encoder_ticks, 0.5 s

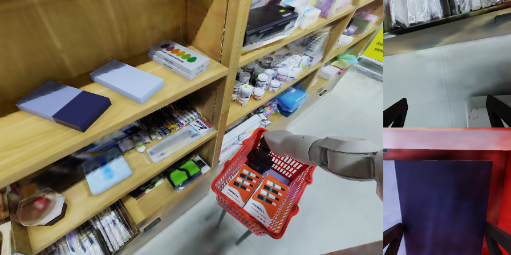R joints -26 -48 63 36 24 31 45, 410 -592 -603, -11 13 -99, 96 26 -7, 89. L joints -32 8 0 -99 0 38 0, 313 280 -546, 49 7 -87, -7 -99 -12, 83. Torso joints -253. Base. Head -34 50. Camera 182 17 373, 53 -36 -77, -56 -83 0
1753,1497,2760,2456,2320,2400,2561,89,1684,2141,2046,922,2050,2479,2044,83,-253,0,0,2048,1662,2619

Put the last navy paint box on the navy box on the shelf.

1763,1488,2762,2476,2315,2387,2570,90,1684,2141,2046,922,2050,2479,2044,83,-253,0,0,2048,1662,2620
